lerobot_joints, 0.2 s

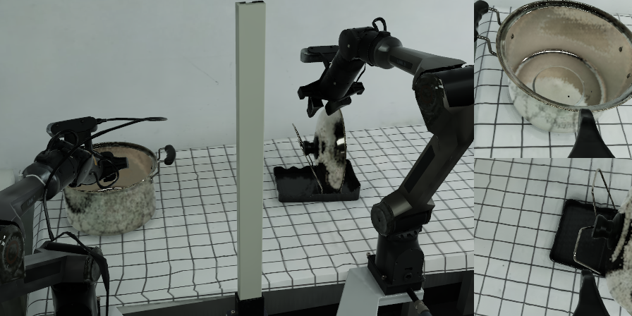R joints 11 67 -57 2 52 4, 293 -241 248, 52 12 -84, 11 -99 -7, 37. L joints -24 32 -19 22 26 -36, 215 242 204, 81 -18 -55, -13 -98 12, 39. Camera -843 211 793, 85 -20 -48, -23 -97 0
{"right_j1.pos": 11.3, "right_j2.pos": 66.9, "right_j3.pos": -57.3, "right_j4.pos": 1.5, "right_j5.pos": 52.0, "right_j6.pos": 4.4, "right_grip.pos": 37, "left_j1.pos": -23.6, "left_j2.pos": 32.1, "left_j3.pos": -19.3, "left_j4.pos": 22.0, "left_j5.pos": 26.1, "left_j6.pos": -35.8, "left_grip.pos": 39}

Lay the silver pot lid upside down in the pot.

{"right_j1.pos": 8.6, "right_j2.pos": 66.5, "right_j3.pos": -55.8, "right_j4.pos": -2.3, "right_j5.pos": 52.6, "right_j6.pos": 9.6, "right_grip.pos": 30, "left_j1.pos": -25.4, "left_j2.pos": 28.9, "left_j3.pos": -17.5, "left_j4.pos": 22.6, "left_j5.pos": 22.8, "left_j6.pos": -31.0, "left_grip.pos": 40}
